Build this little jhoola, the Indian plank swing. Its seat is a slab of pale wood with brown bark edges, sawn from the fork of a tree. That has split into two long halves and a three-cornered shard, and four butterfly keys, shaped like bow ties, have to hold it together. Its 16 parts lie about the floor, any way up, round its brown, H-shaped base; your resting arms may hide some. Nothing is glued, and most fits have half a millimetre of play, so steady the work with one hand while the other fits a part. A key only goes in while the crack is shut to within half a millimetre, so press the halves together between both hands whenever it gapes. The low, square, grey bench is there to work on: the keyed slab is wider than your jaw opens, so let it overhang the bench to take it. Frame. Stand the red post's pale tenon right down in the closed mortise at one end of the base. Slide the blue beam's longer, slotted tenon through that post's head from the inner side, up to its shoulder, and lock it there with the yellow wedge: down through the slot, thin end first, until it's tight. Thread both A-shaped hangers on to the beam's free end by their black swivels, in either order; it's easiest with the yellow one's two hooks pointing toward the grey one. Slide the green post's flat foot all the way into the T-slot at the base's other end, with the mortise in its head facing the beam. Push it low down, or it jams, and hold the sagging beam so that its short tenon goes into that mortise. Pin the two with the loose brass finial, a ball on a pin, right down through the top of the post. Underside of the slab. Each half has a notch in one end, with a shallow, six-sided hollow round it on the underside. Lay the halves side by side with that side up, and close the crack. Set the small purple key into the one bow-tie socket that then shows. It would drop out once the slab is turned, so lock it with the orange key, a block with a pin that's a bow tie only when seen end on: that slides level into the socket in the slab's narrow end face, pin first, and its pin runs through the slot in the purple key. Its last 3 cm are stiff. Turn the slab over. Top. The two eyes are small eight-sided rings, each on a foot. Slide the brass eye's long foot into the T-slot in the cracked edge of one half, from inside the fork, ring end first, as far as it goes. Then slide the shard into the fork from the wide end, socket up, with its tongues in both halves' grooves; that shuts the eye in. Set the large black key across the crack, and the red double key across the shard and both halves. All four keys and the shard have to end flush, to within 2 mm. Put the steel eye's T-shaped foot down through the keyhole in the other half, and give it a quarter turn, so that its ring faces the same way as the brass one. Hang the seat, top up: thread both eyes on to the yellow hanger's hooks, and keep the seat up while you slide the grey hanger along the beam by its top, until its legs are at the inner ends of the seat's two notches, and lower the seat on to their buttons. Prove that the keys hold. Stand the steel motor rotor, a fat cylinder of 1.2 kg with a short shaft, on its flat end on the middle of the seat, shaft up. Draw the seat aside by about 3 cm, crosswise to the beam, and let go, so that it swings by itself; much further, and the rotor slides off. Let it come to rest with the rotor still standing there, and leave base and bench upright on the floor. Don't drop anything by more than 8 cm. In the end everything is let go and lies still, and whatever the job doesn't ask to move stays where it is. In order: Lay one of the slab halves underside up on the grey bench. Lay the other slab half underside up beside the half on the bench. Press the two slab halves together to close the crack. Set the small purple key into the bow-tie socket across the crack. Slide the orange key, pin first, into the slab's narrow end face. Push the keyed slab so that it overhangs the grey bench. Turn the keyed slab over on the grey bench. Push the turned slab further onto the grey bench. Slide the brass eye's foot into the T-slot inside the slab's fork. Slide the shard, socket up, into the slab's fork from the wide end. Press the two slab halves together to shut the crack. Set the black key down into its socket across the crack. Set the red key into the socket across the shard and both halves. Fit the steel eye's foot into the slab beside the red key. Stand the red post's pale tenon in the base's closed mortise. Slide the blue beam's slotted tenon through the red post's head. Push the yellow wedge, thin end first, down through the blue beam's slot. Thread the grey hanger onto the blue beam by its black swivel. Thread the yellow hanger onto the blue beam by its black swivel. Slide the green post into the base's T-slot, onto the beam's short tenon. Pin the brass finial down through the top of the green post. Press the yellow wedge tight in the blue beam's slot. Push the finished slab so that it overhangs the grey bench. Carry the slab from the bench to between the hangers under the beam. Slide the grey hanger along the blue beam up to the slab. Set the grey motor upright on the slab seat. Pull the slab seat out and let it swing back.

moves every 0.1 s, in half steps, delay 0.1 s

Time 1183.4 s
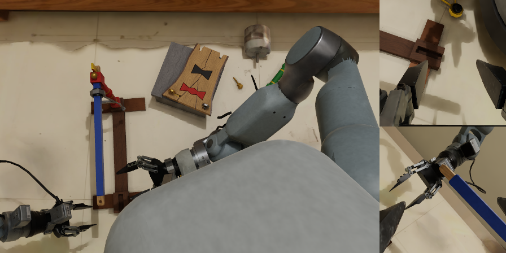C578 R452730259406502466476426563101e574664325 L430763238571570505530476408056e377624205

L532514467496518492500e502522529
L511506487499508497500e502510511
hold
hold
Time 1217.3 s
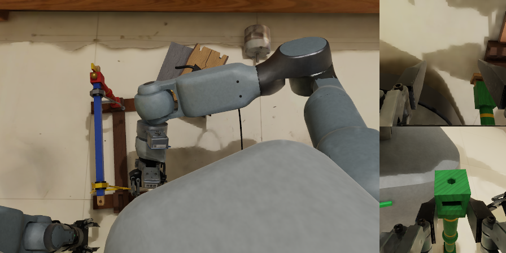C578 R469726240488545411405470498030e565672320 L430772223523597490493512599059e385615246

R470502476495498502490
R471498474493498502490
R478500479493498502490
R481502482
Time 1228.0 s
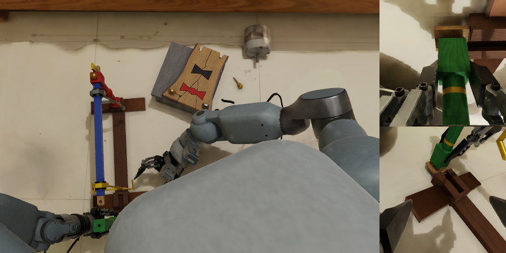C578 R462780261432547443426456551087e583688298 L444789235553585505492500600030e391638252

hold
L500500504
L502500505
L500502504
hold
L497502501
L497500503
L497498503
L499498504
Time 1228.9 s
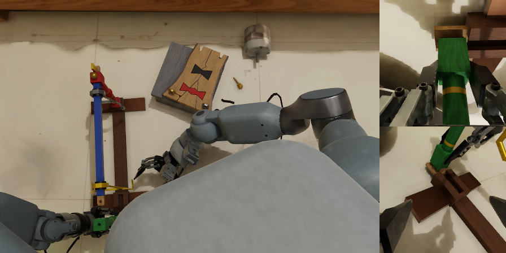C578 R461780261432547443426456551087e583688298 L444789236553585504492500600030e391638252

L501500503
L500500500
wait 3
L501500503
L500500504
L500500506
L499500508
L500500513
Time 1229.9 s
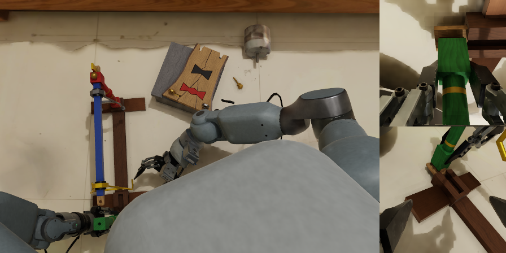C578 R461780261432547443426456551087e583688298 L444789236553585504492500600030e391638252

L498500516
L499500521
L499500521
L498500523
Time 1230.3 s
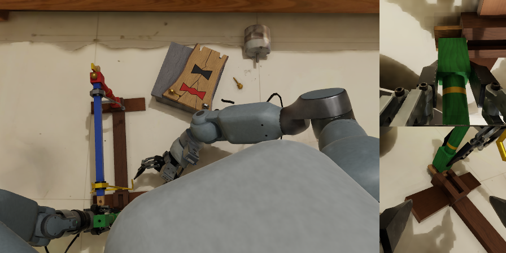C578 R461780261432547443426456551087e583688298 L444789238553585504492500600030e391637253

L497500518
L499500515
L498500510
L500500506
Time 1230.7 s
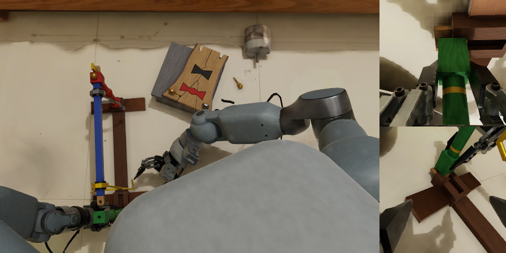C578 R461780261432547443426456551087e583688298 L444789240553585504492500600030e391637254

L500500506
L500500506
L500500504
hold
hold
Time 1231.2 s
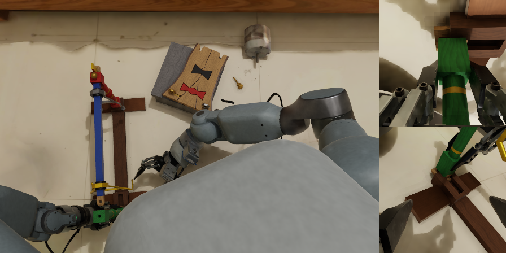C578 R461780261432547443426456551087e583688298 L444789241553585504492500600030e392637254

hold
L500500500500500500517
L500500500500500500517
L500500500499500502515
L500502496497500501506
L502500494
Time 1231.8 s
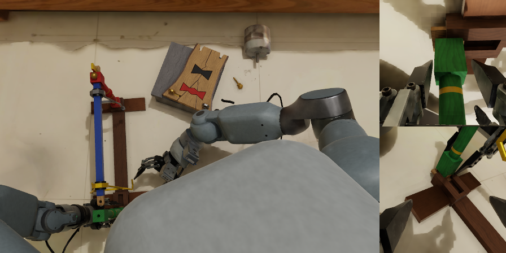C578 R461780261432547443426456551087e583688298 L443789242552585505492499600045e392636254

hold
hold
R515478529507496515491 L482476496
R528456557513490528491 L468448494
R528450573514490531486 L468452488503488499500
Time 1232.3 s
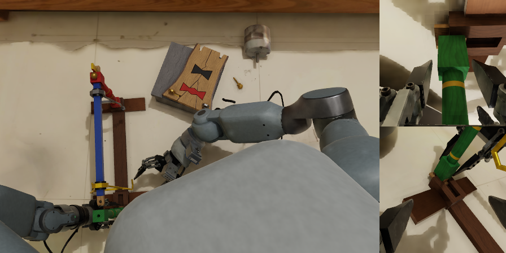C578 R463777263431543442429449548083e584687299 L442786241553585504492500600046e390634253

R513446569514490531490 L481470478505478498500
R504468540508494518494 L493486474501484498500e474492450
R503472531510490514492 L502498473501478498494e475506442
R497456526512486526493 L508506478505468498494
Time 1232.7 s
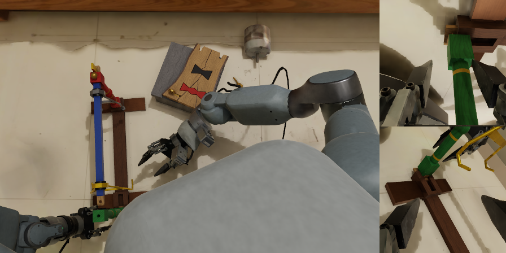C578 R464767274426534442438433540071e585680308 L438781238552584512481498598045e385630244

R494446534517482530490 L511510453504462495492
R495450530517484528493 L511510453504462495495
R488448526517486528491 L509512454504462495493
R480444525515486529494 L507512458504462495495
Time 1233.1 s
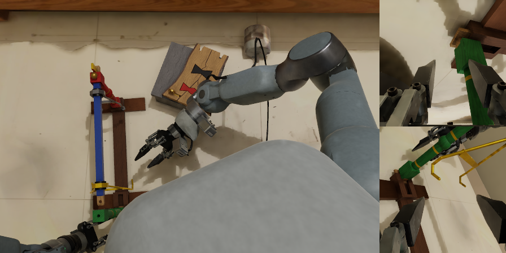C578 R462756278426524437451417526060e574667322 L439782231549582529456495590038e382635231

R472438528513488533493e459472525 L506512466503462497490
R474442529514488531495 L505512474503464497492
R478448526515486529494 L509510493506464496488
R472444524516488532500 L505510504505464498491
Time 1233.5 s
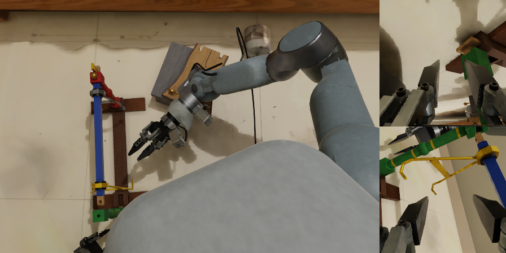C578 R458743282429513431469406514052e568663326 L440784226541580544434493575027e382643221

R460440515515488533494e448474519 L507510511503466497486
R457440505513488533495e440470518 L507510511504466495490e507528458
R458456487514488526500 L507508511506470496489e507526453
R463470480512492519500 L501506509503474499493
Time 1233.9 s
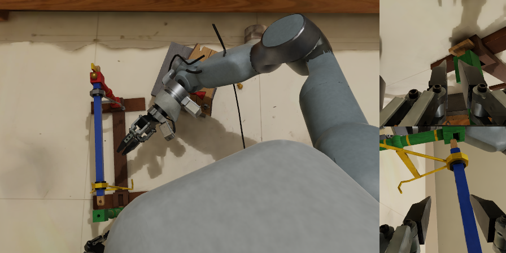C578 R450731283433504426492400503046e558660328 L441786228531577556418493556012e383649215

R468474477507494515500 L503506510503478499500
R478480490503496510500 L506502507503488499500
R491494501e481486506 L510512508501490498496e505512474
R497500507e486484508 L504518517501488498500e507516470
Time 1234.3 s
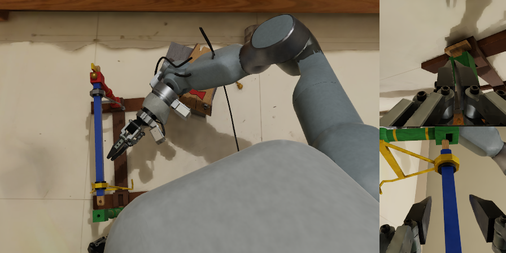C578 R445727279436500423501400499045e553660328 L442787229524576561411492545003e385653211

R500502504 L502518518503488499500
R500500504 L501514513
R499500504 L505514510
L502512511e503504482
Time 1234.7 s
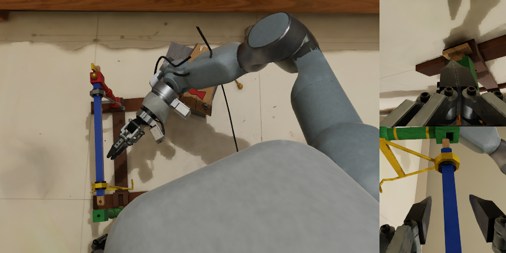C578 R445727279436501423501400498045e552658329 L443791232521575563408493540000e386656208

L502512511e502502477
Re492488505 L498510510
Re492488505 L499510508
L500506504
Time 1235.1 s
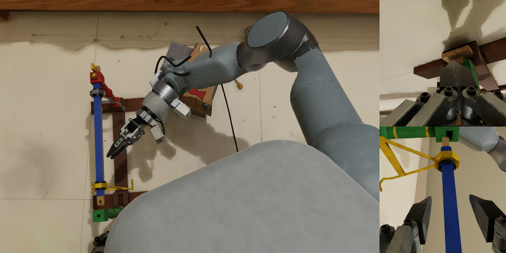C578 R445727280436501424501400498045e551658329 L443793234521575563408492539000e387657205

Le500498489
Le498496489
hold
hold
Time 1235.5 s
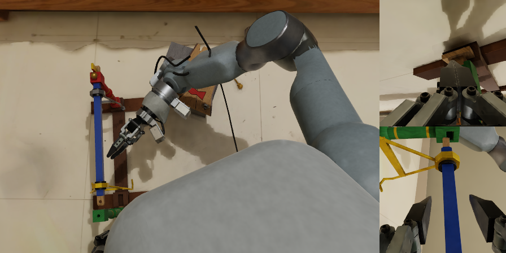C578 R445727279436501423501400498045e551657329 L443793235521575563408493539000e387658205

hold
hold
hold
R488498487500502500490
R479498477503502499490
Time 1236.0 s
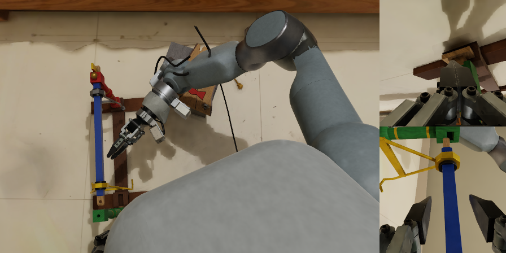C578 R444727279435501424501400498044e550657329 L443793235521575563408492539000e387658204

R480496473500500500493
R483496477500500500495
R485500482
R488500481
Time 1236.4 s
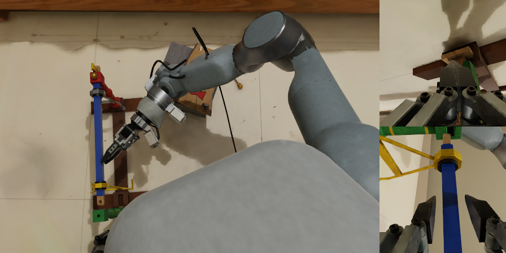C578 R441727276435502424500400497034e549657329 L443793235521575563408492539000e387658204

R490500486
R492502486
R492502486
R491500484
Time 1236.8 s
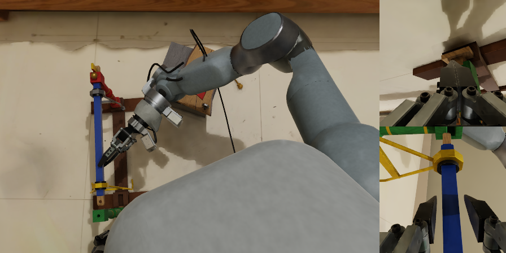C578 R439727273435502424500400497033e548658329 L443793235521575563408492539000e387658204

R490500486
R495500490497500501494
R500502496498500499494
hold
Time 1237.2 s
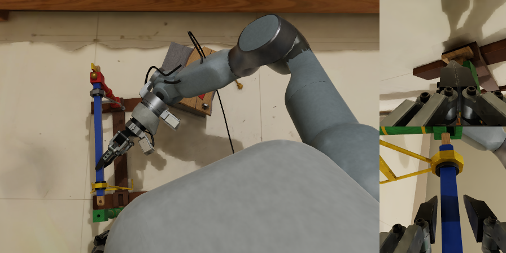C578 R437727271435502424500400497030e547658328 L443793235521575563408492539000e387658204

hold
hold
hold
hold
R500500500500500500473
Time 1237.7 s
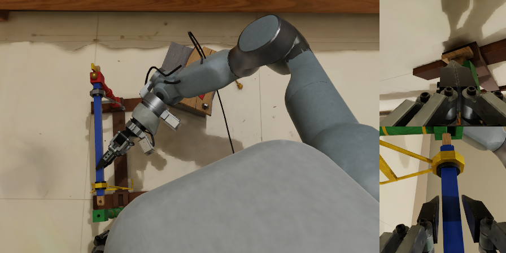C578 R437727271435502424500400497028e547659328 L443793235521575563408492539000e387658204

R500500500500500500473
R500500500500500500483
R500500500500500500483
R500500500500500500483
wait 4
R500496500 L498500506
R500494500497500501490 L498502512
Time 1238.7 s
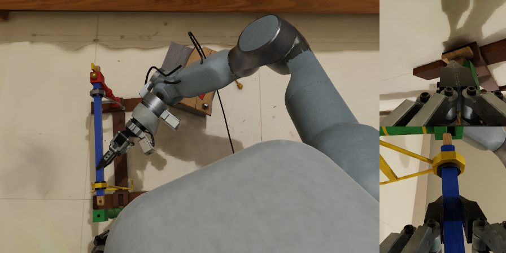C578 R437727271435502424500400497018e547659328 L443793235521575563408493539000e387658204

R500494500 L497500514
R498492499 L496500516e497494486
R499492497498500499490 L498500516e497492484
R498492499 L496498516
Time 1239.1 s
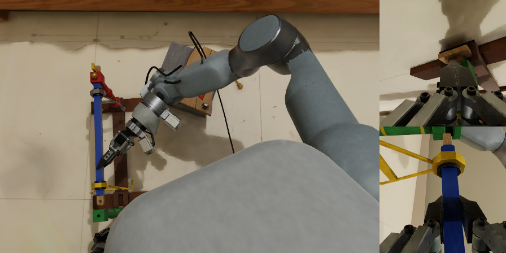C578 R437727271435501424500400498018e547659328 L443794237521575562409492540000e387657204

R498494499 L501498515
L500498511
L501498509
L500500504
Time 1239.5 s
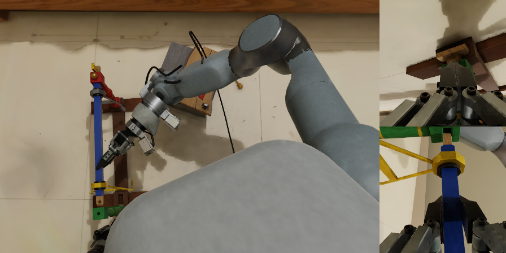C578 R437726271435501424500400499018e547659328 L442794238521575562409492540000e387657203

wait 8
L500500504
L499500508
R500500500 L500498511
R502498501 L500498511
L500500511e499494487
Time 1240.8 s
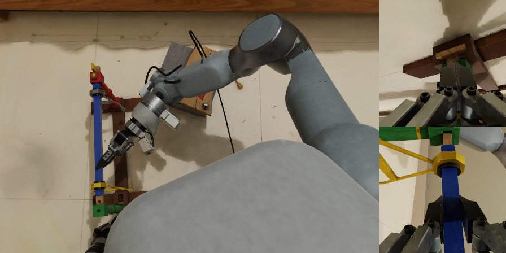C578 R437726271435501424500400499018e547658328 L442793240521575563408492539000e386656203

R500498500 L498500510e499494485
L497500507
R498500499 L498500506
L498500506
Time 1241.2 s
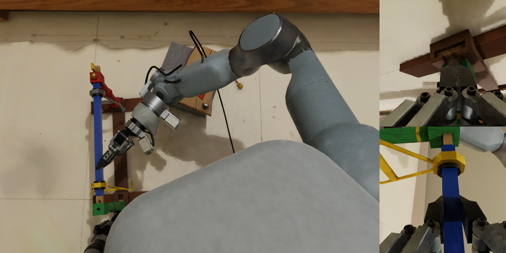C578 R437726271435501424500400499018e547658328 L442794242521575563408493540000e386656202

R498502499 L499498504
R500502500 L499498504
L499498504e499496485
R500500500 Le500496483
hold
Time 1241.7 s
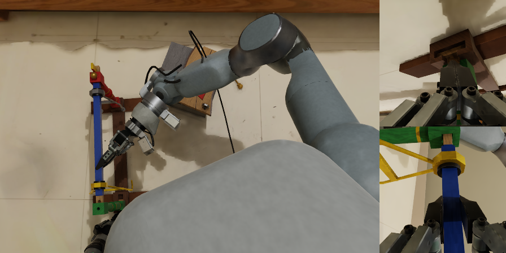C578 R437726271435501424500400499018e547658328 L442794243521575562408493540000e386656201

hold
hold
hold
hold
hold
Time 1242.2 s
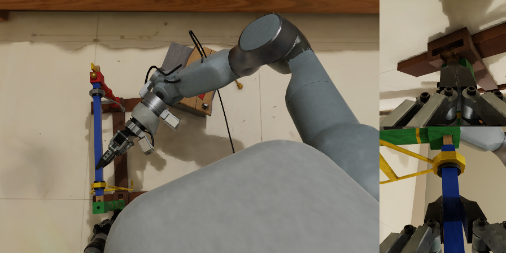C578 R437726271435501424500400499018e547658328 L442793243521575563408492539000e386656200

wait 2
R501500498 L501500503
R501502498 L500500506
R503504497 L499500508
R503504497 L498500512
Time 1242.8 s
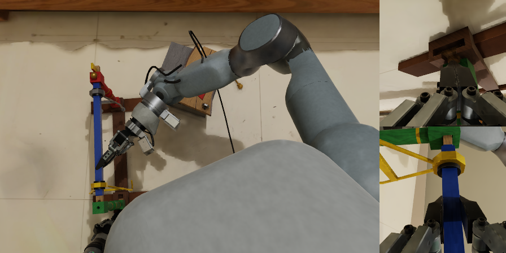C578 R437726271435501424500400499018e547658328 L442793243521575562409493540000e386656200

R503504497 L497500514
R501502496 L497500514
R501502496 L499500515
R500504494 L500500513e500496489
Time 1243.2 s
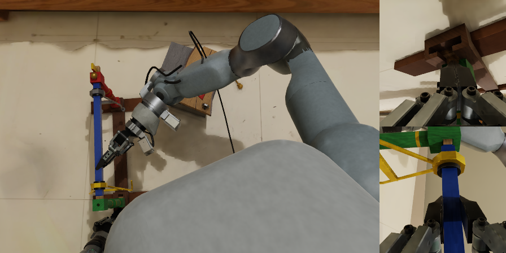C578 R437726271435501424500400499018e547658328 L442793245521575563408492540000e386655200

R502504494 L500498513e500496489
R502504494 L498498510
R503504493 L499500508
R505504493 L498500506
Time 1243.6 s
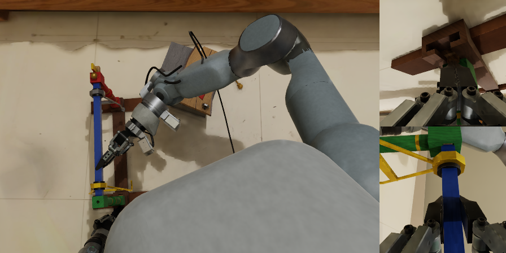C578 R437726271434501424500400499018e548659328 L442793246521575562409493540000e386655199

R503502493 L498500506
R503502493 L498498506
R503502493 L498498506
R503502493 L498500506
R503502493 L498500506
R503502493 L499500504
R503502493 L499500504
R503502493 L499500504
R503502493
R503502493
R502502494500498500519 L499500502
R501500498500500500519 L500500500
R512500513500500500516
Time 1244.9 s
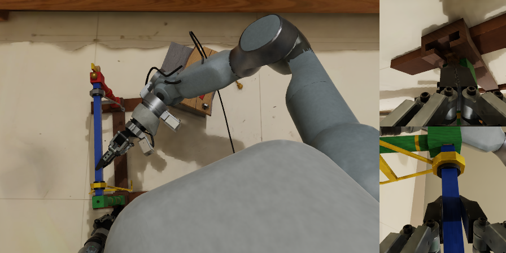C578 R437726270435500424501400499025e548659328 L442793247521575562408493540000e386655199

R525504535500502500505
R534508547 L498496489
R528508545 L499492480
R522506534 L498492476
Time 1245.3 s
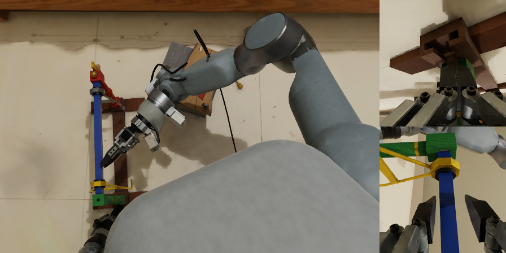C578 R442725274434499424501400501035e550658329 L441793247521575563408492539000e386655199

R511506521 L502492473
R506506513 L502490473
R501506509 L501488475e496484475
R501506509 L502490477e496484475
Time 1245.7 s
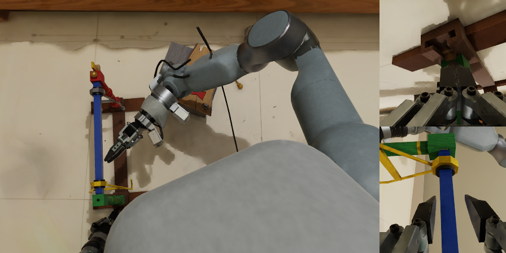C578 R443725277434499425501400500035e551657329 L441790244520575564408492539000e386653197

R501506509e492490504 L499490478
R501504509e492488505 L501490479
R500502506 L501490479
R499500504 L504496482
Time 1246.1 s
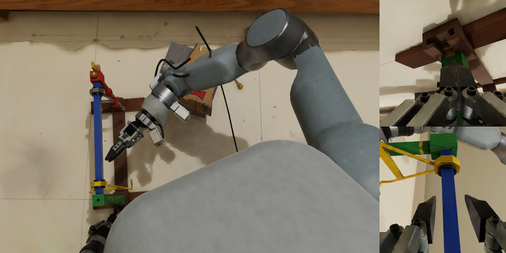C578 R444726277434500425501400500035e551656330 L440788242520575564408492539000e385651194

L505500487
L504500489
L505500487
L505502487
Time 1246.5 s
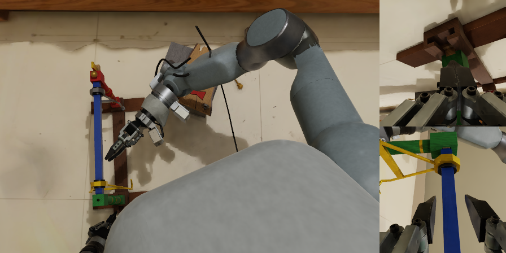C578 R444726278434500425501400500035e551656330 L440788242520575564408492539000e385650193

L504502489
L503502491
L502500494
L501500496
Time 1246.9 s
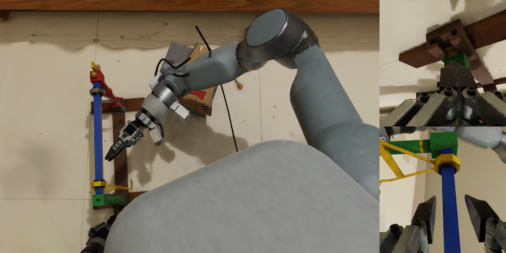C578 R444726278434500425501400500035e551656330 L440788241521575563408492539000e385650193

hold
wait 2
R523502519506500496500 L484488486498494495500
R547502539509502493500 L469474474496486488500
R561502553512504492500 L455468466495482485500
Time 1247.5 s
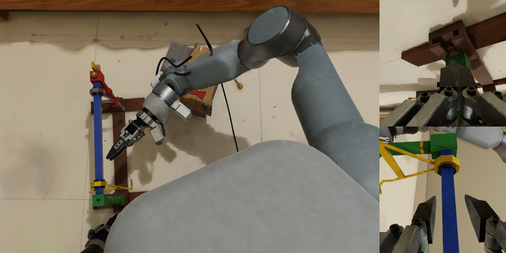C578 R446726280434502425499400498035e552654331 L439786239521575563407496537000e384648192

R538502529507502494500 L475480482496490492500
R537502520511504489500 L477486498497488490500
R553504524519508484500 L476484506496480483500
R559498531518508485500 L466484505496482488500
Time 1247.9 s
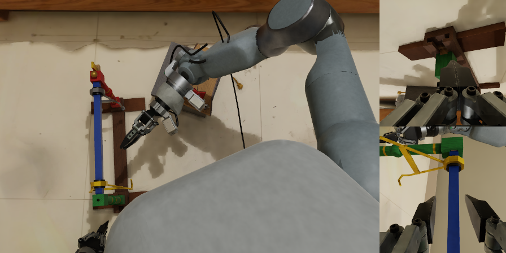C578 R455727287432514428492401489035e562646334 L434782234522576562404506527000e383641188

R557494525516506485506 L469484508497482486500
R559496526519508484506e561430508 L469484510496478483500
R555496529518508485500 L467486509497482486500e502478477
R557498524518506485500 L471484508497482486500e502478477
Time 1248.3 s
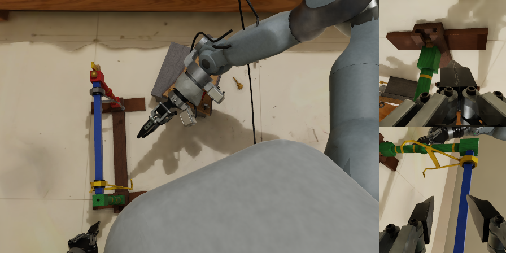C578 R467727294430531436479405477040e576633337 L428779235522576562402518512000e382636186

R562500527519508484500 L467484507495480485500
R556498527516508485500 L470486506496482488500
R554498527518508485500 L472484513497482486500
R559502531521508484500 L473480516496480483500
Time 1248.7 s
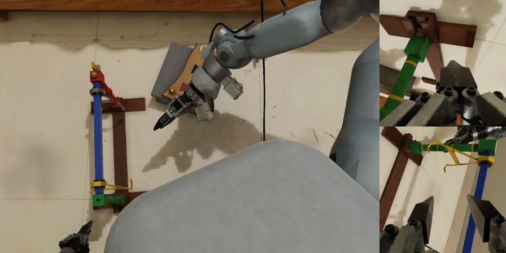C578 R478728301431547445467412466040e587623335 L422777235522576562404529498000e382632182

R556504527516508485500 L472480517497482486500
R554506527516508485500 L477480521497482486500
R559512531519508484500 L478478526495482485500
R556510532518508485500 L478476526497482486500
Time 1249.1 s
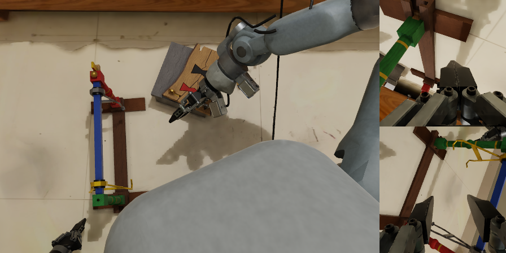C578 R490730307435562456455422457040e597615332 L418773237522576561409539484000e382628181

R555514529518506485506e554488471 L478474530499482487500
R558518532519506484506e554494469 L481474529496482483500
R556518534518508485500 L479472533497482484500
R553520535518508485500 L480472535497482486500
